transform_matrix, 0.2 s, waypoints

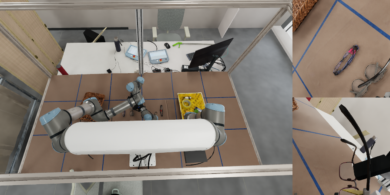R 547 56 106, 85 39 -35, 53 -59 62, 40. L 489 110 180, -34 37 -87, 56 -66 -50, 88. Camera -163 -16 1585, 45 -3 -89, -4 -100 1
right matrix: -0.036 0.526 0.850 0.547 0.708 -0.586 0.393 0.056 0.705 0.616 -0.352 0.106; gripper: 0.040
left matrix: 0.757 0.560 -0.337 0.489 0.653 -0.661 0.371 0.110 -0.015 -0.500 -0.866 0.180; gripper: 0.088

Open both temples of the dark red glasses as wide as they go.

right matrix: -0.036 0.526 0.850 0.547 0.707 -0.587 0.393 0.056 0.706 0.615 -0.351 0.106; gripper: 0.000
left matrix: 0.757 0.550 -0.352 0.523 0.653 -0.652 0.385 0.137 -0.018 -0.522 -0.853 0.175
